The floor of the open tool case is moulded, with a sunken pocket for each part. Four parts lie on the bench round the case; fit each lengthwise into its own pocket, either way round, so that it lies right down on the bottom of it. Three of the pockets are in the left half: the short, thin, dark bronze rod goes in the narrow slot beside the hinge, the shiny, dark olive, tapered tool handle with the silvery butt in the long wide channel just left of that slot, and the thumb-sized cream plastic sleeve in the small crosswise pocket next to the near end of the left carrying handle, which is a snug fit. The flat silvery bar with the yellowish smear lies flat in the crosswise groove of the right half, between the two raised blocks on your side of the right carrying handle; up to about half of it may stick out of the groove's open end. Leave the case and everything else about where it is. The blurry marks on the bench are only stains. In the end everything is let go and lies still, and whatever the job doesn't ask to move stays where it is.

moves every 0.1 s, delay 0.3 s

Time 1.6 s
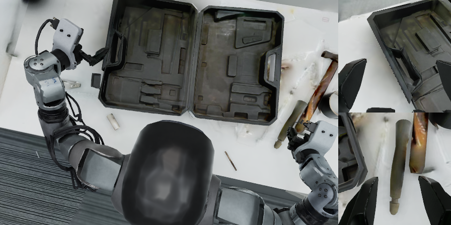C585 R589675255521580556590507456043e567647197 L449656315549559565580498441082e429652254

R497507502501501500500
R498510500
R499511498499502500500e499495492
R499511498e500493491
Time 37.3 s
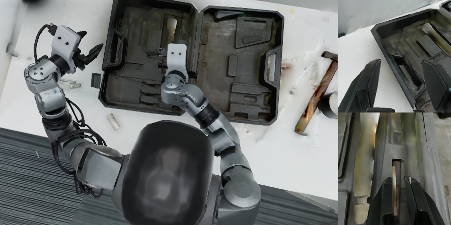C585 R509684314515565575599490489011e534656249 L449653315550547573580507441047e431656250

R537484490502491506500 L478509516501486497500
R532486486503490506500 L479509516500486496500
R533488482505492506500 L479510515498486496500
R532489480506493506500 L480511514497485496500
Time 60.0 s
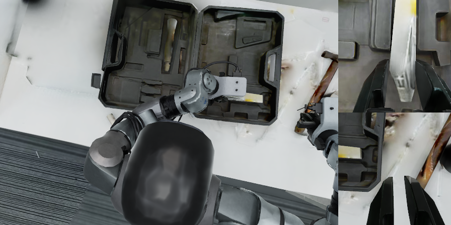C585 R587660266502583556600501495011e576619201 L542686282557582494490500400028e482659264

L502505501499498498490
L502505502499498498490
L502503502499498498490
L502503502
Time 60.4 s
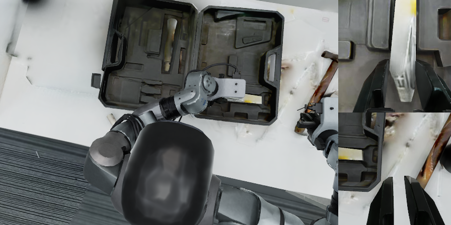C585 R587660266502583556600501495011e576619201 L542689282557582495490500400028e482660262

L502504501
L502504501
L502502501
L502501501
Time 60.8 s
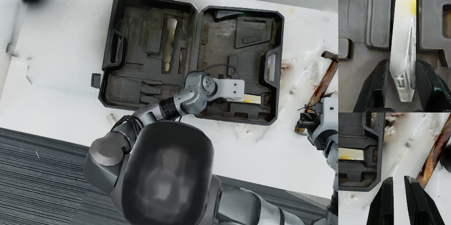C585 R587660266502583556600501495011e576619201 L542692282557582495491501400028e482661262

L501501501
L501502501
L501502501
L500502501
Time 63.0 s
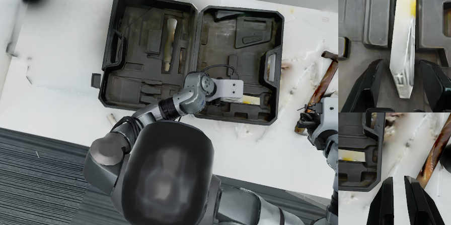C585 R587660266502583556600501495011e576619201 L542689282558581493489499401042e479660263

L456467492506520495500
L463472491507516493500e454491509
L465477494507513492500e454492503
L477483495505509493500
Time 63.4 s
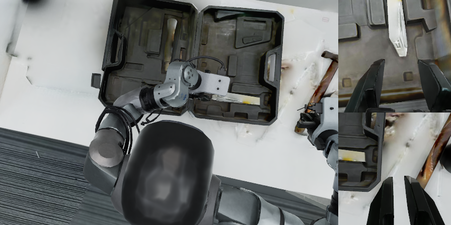C585 R587660266502583556600501495011e576619201 L528679283555582487472504404038e469657270

L477486494505508493500
L471488496507506493500
L461488498509506493500e452493482
L474488498507506494500e464489488
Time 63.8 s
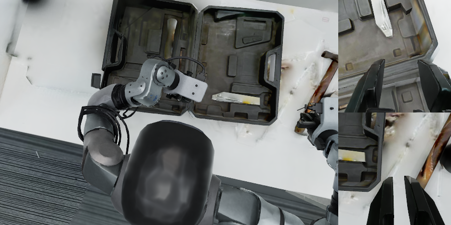C585 R587660266502583556600501495011e576619201 L516673280558580484459512410038e454655271

L475489496506506496500
L473491492505507496500
L461494493507507498500
L473492496507506498500e470482480
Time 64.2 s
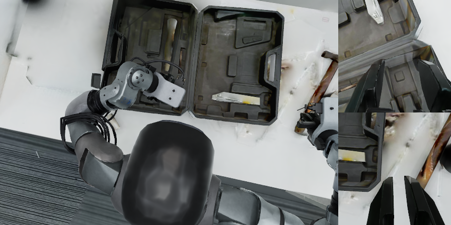C585 R587660266502583556600501495011e576619201 L504672279561578485454519413038e440654265

L473493496507507500500e472475483
L469495493505508503500
L464497489504509504500
L474495496505506503500
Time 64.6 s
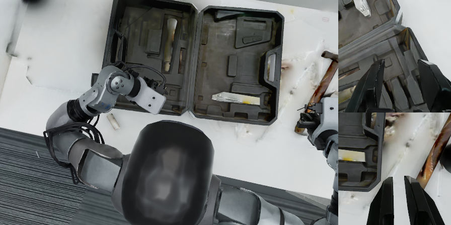C585 R587660266502583556600501495011e576619201 L493671276560578484448523418038e430651256

L472496495505507505500e484476483
L467499493505508507500e484473481
L461501489504510509500
L463501491506511508500
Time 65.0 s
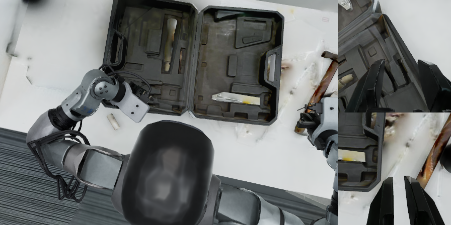C585 R587660266502583556600501495011e576619201 L481671271554582481439523424038e422643248

L461503491507512511500
L464506493508510512500e494487480
L469508494507509510500e495484485
L475509496506508508500
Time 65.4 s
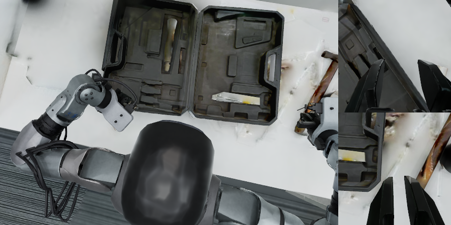C585 R587660266502583556600501495011e576619201 L468673265543587477428517433038e419638240

L481509499506506506500
L484508499504504506500
L487507498502503505500e497484497
L490507499501502504500e497480500
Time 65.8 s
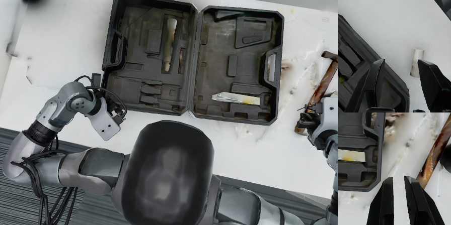C585 R587660266502583556600501495011e576619201 L460676263533592478420514441038e417635235

L493507501501501503500
L496507503503500501500
L495508500
L494509499500501502500e499485504
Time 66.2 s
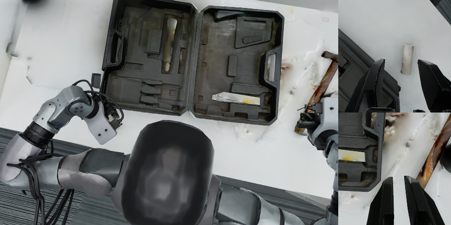C585 R587660266502583556600501495011e576619201 L457679261527594479417511445038e417632234

L494508499e499482506
L495504500
L499500504
L498500503
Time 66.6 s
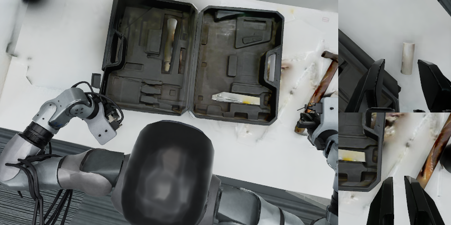C585 R587660266502583556600501495011e576619201 L456681261526594479417511446038e417630234

L498500501
L497500501
L497500501
L497501501
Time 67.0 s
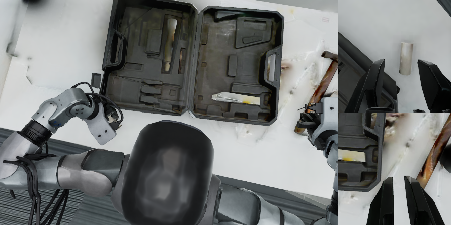C585 R587660266502583556600501495011e576619201 L456682261526594480417511446038e417628235

L497501501
L497501501
L498500500
L498500500
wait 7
L498507500
L497514500
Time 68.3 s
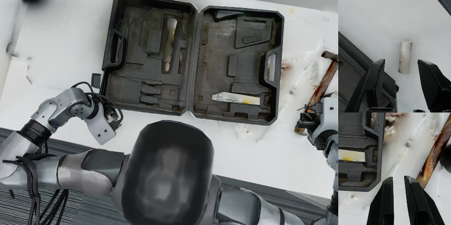C585 R587660266502583556600501495011e576619201 L455682262525595480417511446038e417627235

L497519499500501501500
L498519499
L499513499
L499511499
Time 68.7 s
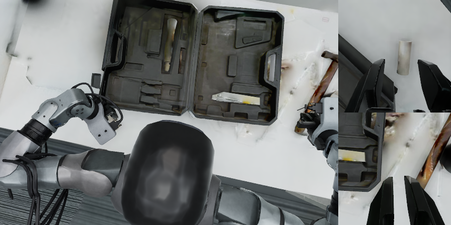C585 R587660266502583556600501495011e576619201 L454685262525595480417510446038e417627235

L500510499
L500511499
L500509498
L500508498
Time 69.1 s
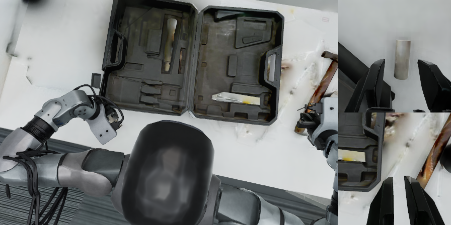C585 R587660266502583556600501495011e576619201 L454689262524595480416510446038e417628237

L501508499
L501506500
L500505499
L500504498
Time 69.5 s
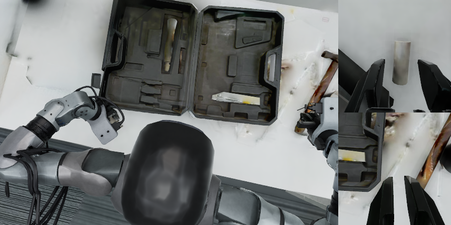C585 R587660266502583556600501495011e576619201 L454692262524595480416510446038e417628238

L500503499500500500463
L501502500500500499463
L501501500500500499477
L501501500500500499482
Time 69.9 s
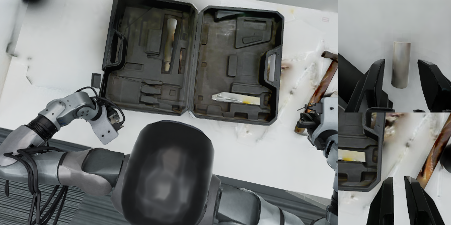C585 R587660266502583556600501495011e576619201 L454694261524595480416510446031e417629239

L501501500500500500482
L501501500500500500482
hold
hold
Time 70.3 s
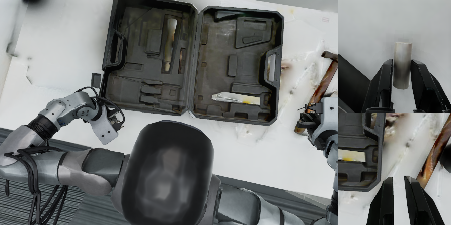C585 R587660266502583556600501495011e576619201 L454694262524595480416510446019e417629239

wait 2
L501493499
L501484499
L504469498502497496490
L510458498505493492490
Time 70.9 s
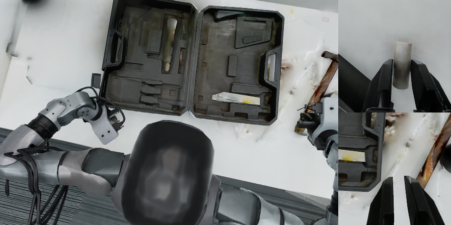C585 R587660266502583556600501495011e576619201 L454694262524595480416510446019e417629238

L513453501508489488490
L515453505510488486490
L515461509509488484490
L516467511508488484490e503497483
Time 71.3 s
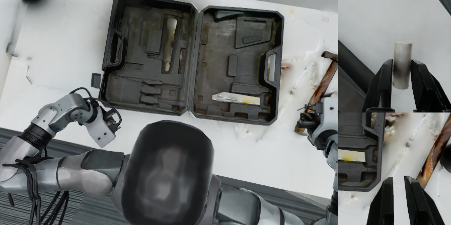C585 R587660266502583556600501495011e576619201 L455683260531594485422516440019e417628230

L517477519508490483490e501499495
L518483525508490481490
L518491534508491481490
L517499536505491482490
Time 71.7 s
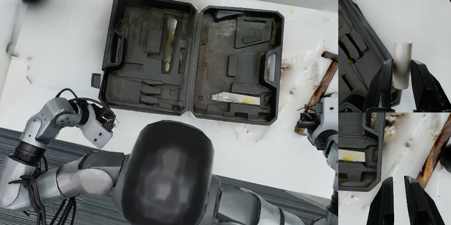C585 R587660266502583556600501495011e576619201 L458672263545589499434533432019e417629223

L513502529503494486490
L510506528502493489490
L511509531501492491490
L512511537501492492490
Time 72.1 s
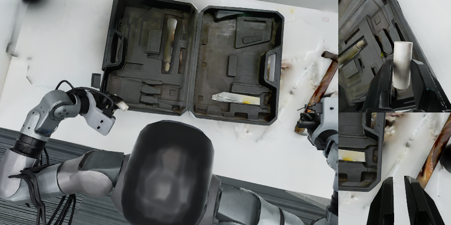C585 R587660266502583556600501495011e576619201 L465669275562577513449552431019e417631227

L510514538497489497490
L509516537494486501490
L507514528492487502490
L504513522489486504490e506498524
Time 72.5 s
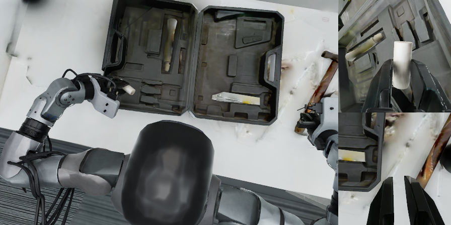C585 R587660266502583556600501495011e576619201 L469672289568570521461559429019e417632238

L503513519486485507490e508502524
L502512516484485510490
L501514509482486512490
L500514505481487512490
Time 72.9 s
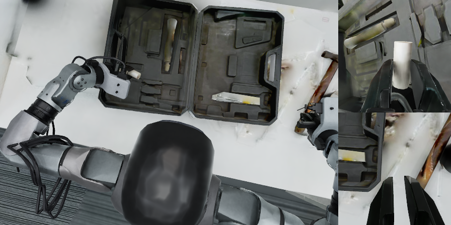C585 R587660266502583556600501495011e576619201 L472674299562574525469553421019e419631247

L500513505481488512490
L498512504481489513490
L495511505483490514490
L494508504488493510490
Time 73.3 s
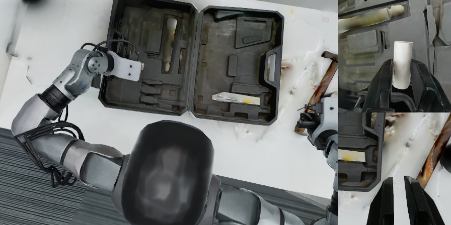C585 R587660266502583556600501495011e576619201 L474676304549585519477534409019e423633257

L495506504490494509490
L497504505490494509490
L500504506492495508490
L498506504493496506490
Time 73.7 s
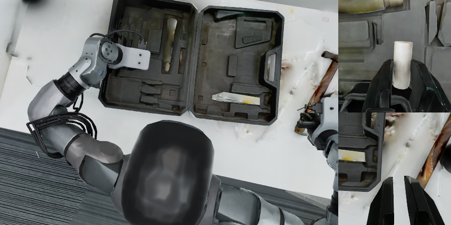C585 R587660266502583556600501495011e576619201 L473680305535593505484512402019e430636266

L498503504497498504490
L500498505
L501496505
L502495504
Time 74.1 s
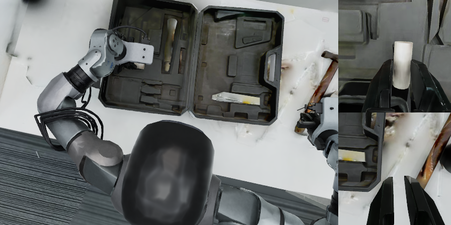C585 R587660266502583556600501495011e576619201 L473683305528596497488500401019e433637269

L503494504
L503494505
L503494504
L503494504
L503494505
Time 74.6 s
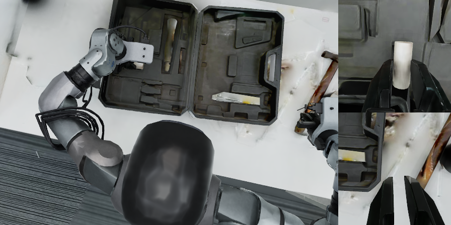C585 R587660266502583556600501495011e576619201 L472683305527596497489500401019e434637270

L503494505
L503494505
L503494504
L503494505
L502495503
L502496503
L502496503
L502496503
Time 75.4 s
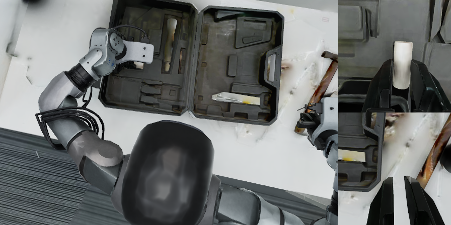C585 R587660266502583556600501495011e576619201 L472683306527596497489501401019e434637270

L502496503
L502496503
L502496503
L502497502
L501498501
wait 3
L500501500
L498504500
L496506500
L495507500
L494507501
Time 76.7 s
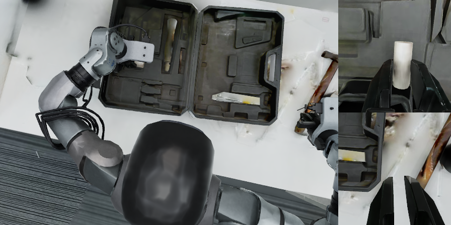C585 R587660266502583556600501495011e576619201 L473682306527596498488502401019e434637270

L495508501
L494509501e497496498
L494509501500500500490e497496499
L496508498
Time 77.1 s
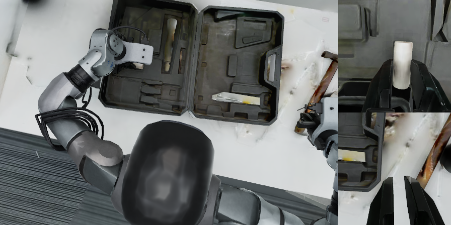C585 R587660266502583556600501495011e576619201 L472684306527596498487502401019e433638269

L498508498
L496508499
L496509499
L496508499
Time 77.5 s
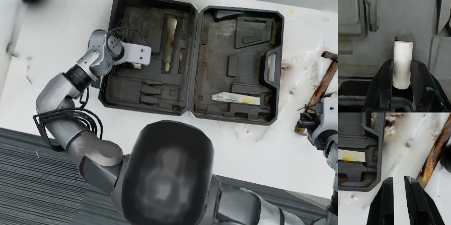C585 R587660266502583556600501495011e576619201 L470686307527596499486503401019e433637269

L497508498
L497508498
L497508498
L497508497
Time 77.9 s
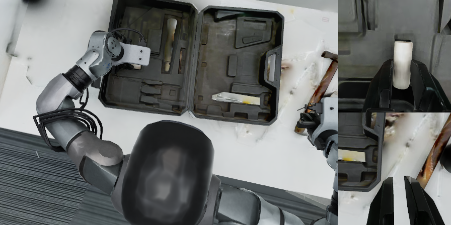C585 R587660266502583556600501495011e576619201 L470688307527596499485503401019e433638268

L498508497
L498508497
L497507497
L498507496
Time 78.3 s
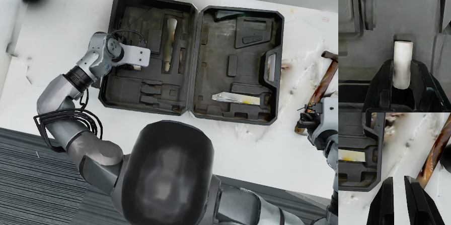C585 R587660266502583556600501495011e576619201 L470690306528596499485503401019e433638268

L498508496
L500500500500500500490
hold
L500500499
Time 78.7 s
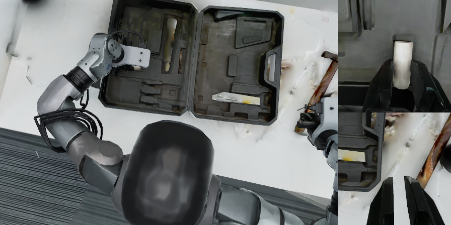C585 R587660266502583556600501495011e576619201 L470690306528596499485504401019e433638268

hold
L500500499500500500514
L500500499500500500512
L499500499500500500510
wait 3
L499494499
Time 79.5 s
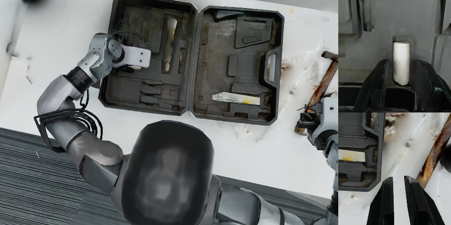C585 R587660266502583556600501495011e576619201 L470690306528596500485504401029e433638268

L500487499
L500473500499499500500
L501463500
L490457496499498498500
L479457492499498497500
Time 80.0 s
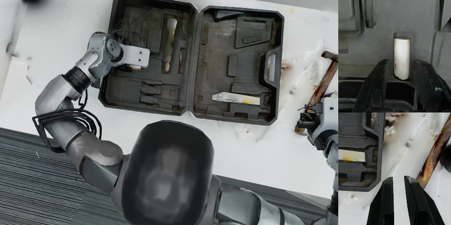C585 R587660266502583556600501495011e576619201 L469686307527596500485504401029e431635267

L475461491
L478467491499502498500
L485479493
L490489496
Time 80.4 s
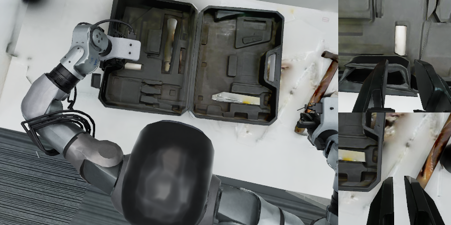C585 R587660266502583556600501495011e576619201 L463673306527596501488505401029e429629266

L493496497e498489495
L493497498e498489495
L495500498
L498504498
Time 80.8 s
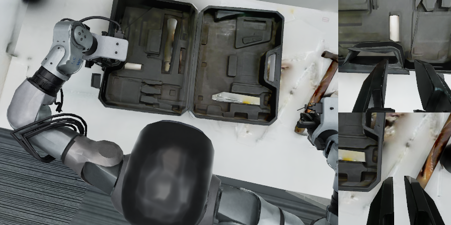C585 R587660266502583556600501495011e576619201 L458666304527596500485505401029e426624262

hold
hold
hold
hold
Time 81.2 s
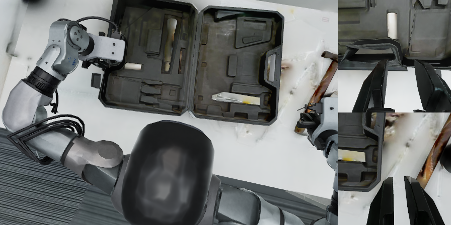C585 R587660266502583556600501495011e576619201 L457665303528596499484504401029e425621261

hold
hold
hold
hold
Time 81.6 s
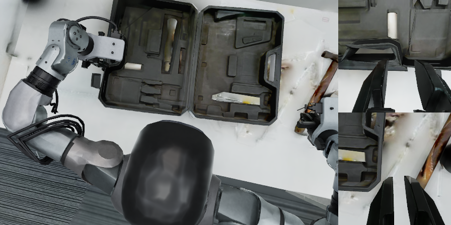C585 R587660266502583556600501495011e576619201 L457665303528596499485504401029e425621261

hold
hold
hold
hold
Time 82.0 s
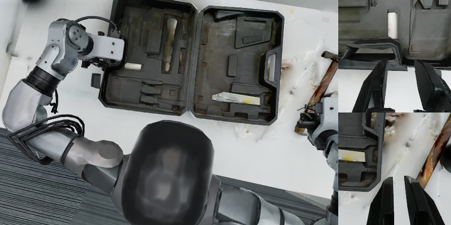C585 R587660266502583556600501495011e576619201 L457665303528596499485504401029e425621261

hold
